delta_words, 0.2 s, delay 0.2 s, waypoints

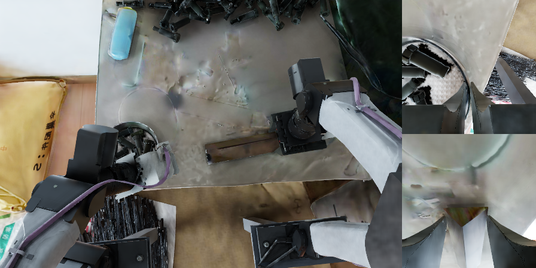R 189 686 153, 8 100 -3, 17 -5 -98, 51. L -136 657 65, 47 85 24, 34 8 -94, 5. Camera 704, 0 97 24, 100 0 0

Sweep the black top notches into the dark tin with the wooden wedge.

R right 6 up 1 away 18 tipaway 1 ccw 1 close 41 L left 4 down 6 away 14 tipaway 2 cw 3 tipright 2 close 5
